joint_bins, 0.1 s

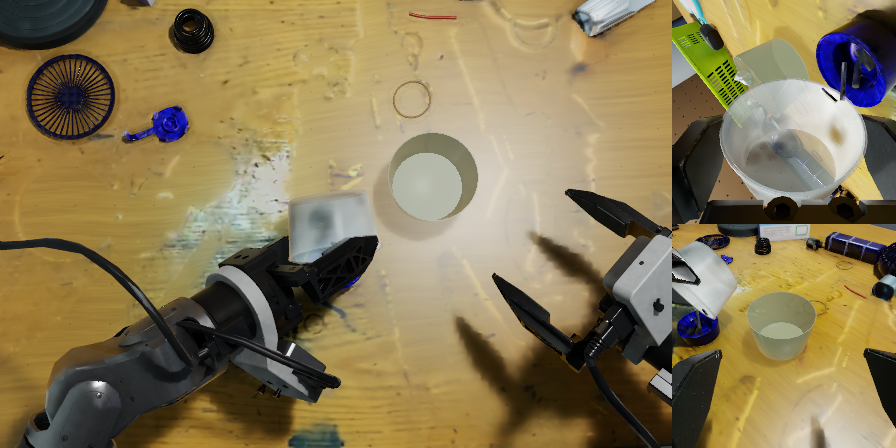R joints 19 -37 -7 -22 29 5 41, 218 -154 95, 68 66 -33, 69 -72 -1, 81. L joints -9 32 -17 -24 87 -43 -21, 231 -1 60, 47 -73 -49, 15 62 -77, 72. Camera 153 6 707, 14 -1 -99, -7 -100 0

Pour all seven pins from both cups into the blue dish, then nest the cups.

128 128 128 128 128 128 128 255 131 128 127 126 136 131 132 217
